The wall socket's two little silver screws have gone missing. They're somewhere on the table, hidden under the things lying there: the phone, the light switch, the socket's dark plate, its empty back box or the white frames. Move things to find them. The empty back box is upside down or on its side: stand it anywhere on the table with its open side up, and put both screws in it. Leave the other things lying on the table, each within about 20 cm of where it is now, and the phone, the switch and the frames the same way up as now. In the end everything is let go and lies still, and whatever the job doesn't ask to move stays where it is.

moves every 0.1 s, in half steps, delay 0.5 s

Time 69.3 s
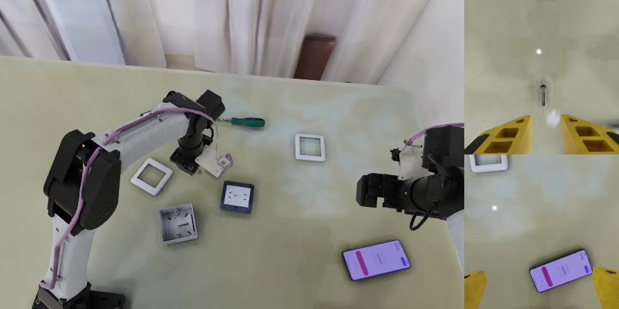C561 R585653308505594533599500486092 L478693344499600499452499412024

L502514500
L502524502
L502532504
L502536504
L502534502
L500528500
L500526500
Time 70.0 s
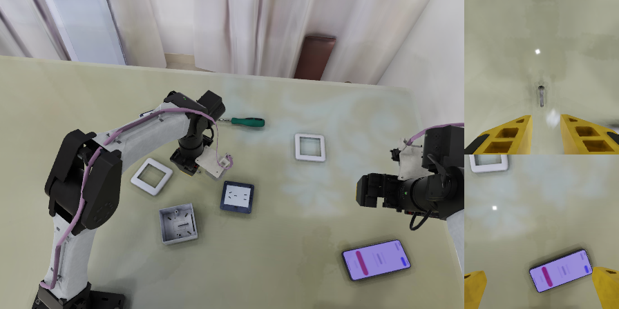C561 R585653308505594533599500486092 L478694344498600498451498413024

L498526500
L498530498
L498528496
L498522498
L498516498
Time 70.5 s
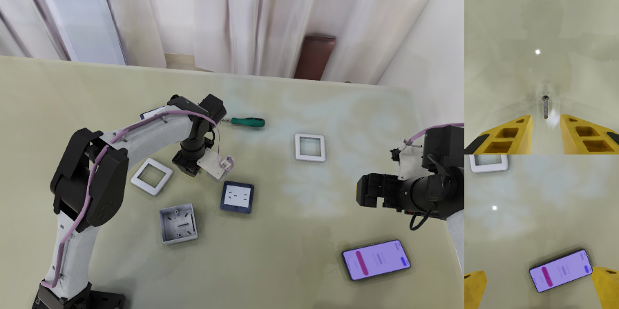C561 R585653308505594533599500486092 L479698344498600499451498413024

L498512498
L498512498
L496512496
L496510496
L498506498
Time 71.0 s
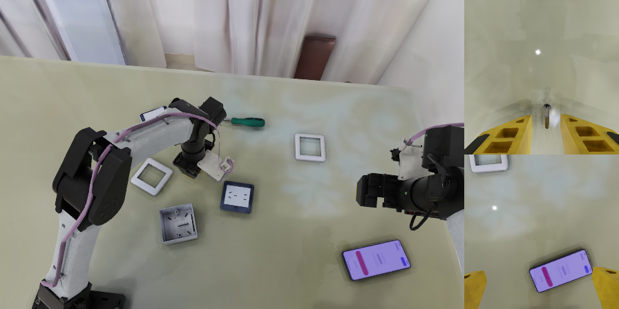C561 R585653308505594533599500486092 L479700344498600498451498413024

L500504498
L500504498
L500504498
L498504498
L498504498
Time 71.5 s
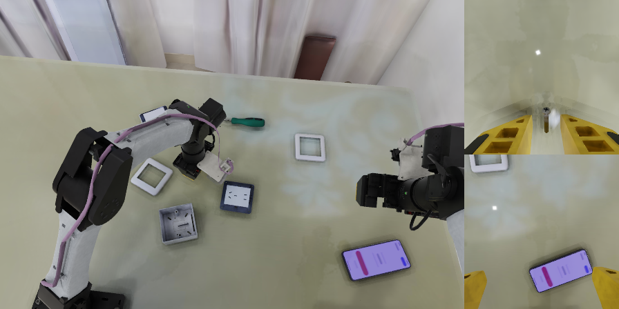C561 R585653308505594533599500486092 L479701344499600498451498413023

L498504500
L500504498
L500504498
L500504498
L500504498500500500477
L500504498500500500477
L496504492496498502492
L496502490
L496502490
L494502492
L494502492
L494502492
L494502492
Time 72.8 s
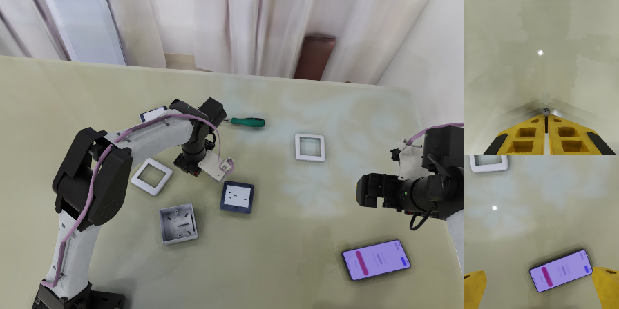C561 R585653308505594533599500486092 L480701345500600500451500413002

L494502492
L494502492
L494502492
L496502492
L496502492
L496502492
L494502492
L494502492
L496502494
L496502494
L496502494
L496502494
L496502494
L496502494
L496502496
L496502496
L498502496
L498502496
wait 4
L500478500
L500454500
L493428478502488500499
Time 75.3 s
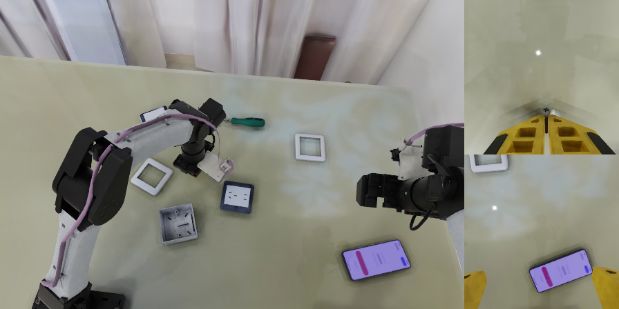C561 R585653308505594533599500486092 L479701344499600498452498413002

L495402470508478496499
L492388448514460493499
L491380430518448491499
L490398414518438491499
L488418410518432491499
L486442409518428491499
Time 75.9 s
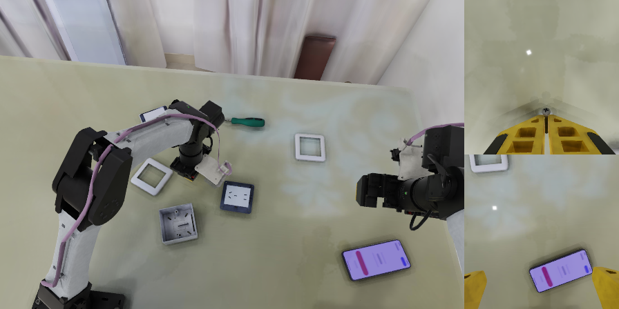C561 R585653308505594533599500486092 L475700338494599491456489411002

L486458411518424491499
L495466434520432489499
L506470458521440487499
L520472495521460485499
L527474515521474485499
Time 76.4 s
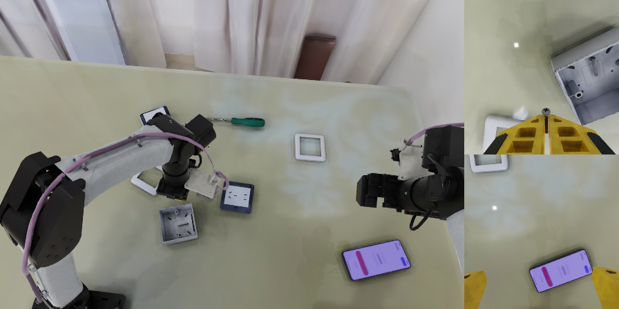C561 R585653308505594533599500486092 L469687319494599491484491402002

L531474529521486483499
L529474531519494483499
L529472531519498483499
L529472531519500483499
L527472529517500485499
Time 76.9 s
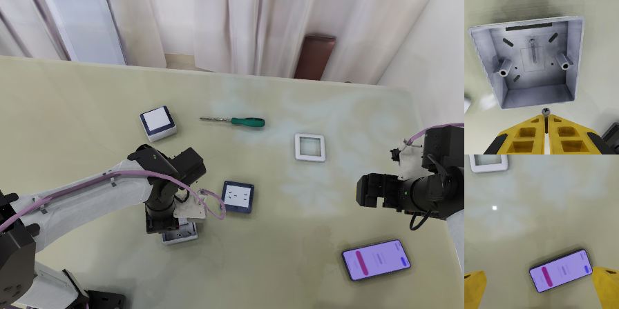C561 R585653308505594533599500486092 L463686301492599490519492402002

L521478523514502489499
L515486517510502496499
L507494512
L500498506
hold
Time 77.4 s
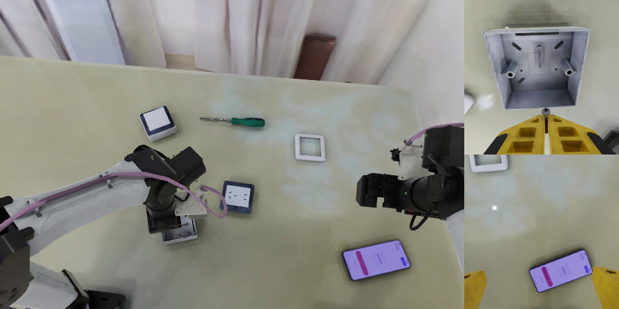C561 R585653308505594533599500486092 L465684303496600494523495403002

hold
hold
hold
hold
L502518498
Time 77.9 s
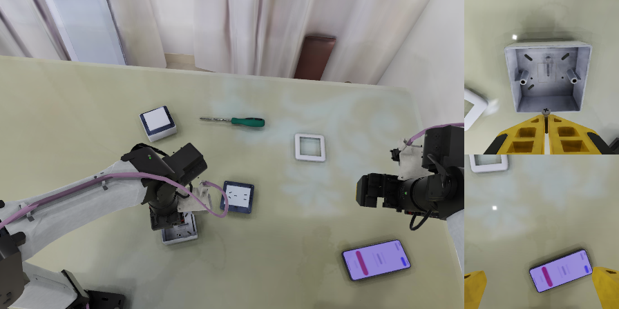C561 R585653308505594533599500486092 L468683305499600499523499403002

L506538496
L504556494
L498572490
L494578492494500504499
L496576496494500504499
L498556496
L496538496
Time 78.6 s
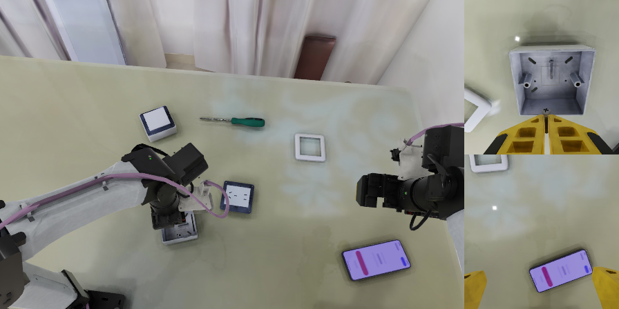C561 R585653308505594533599500486092 L468683306500600501522501402002

L494526494
L492524490494500504499
L487524489494500504499
L487524487494500504499
L487522487494500504499
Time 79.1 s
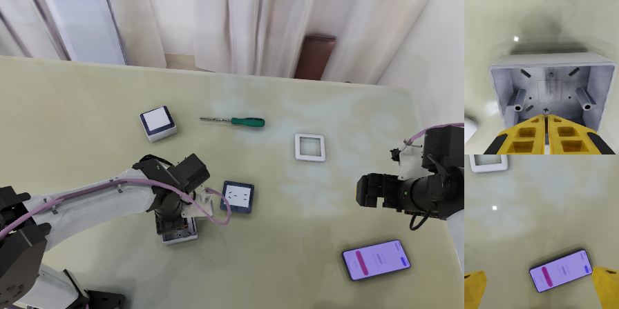C561 R585653308505594533599500486092 L469693306500600501522501402002

L494514492494500504499
L498506498
hold
L502496500
L504496500
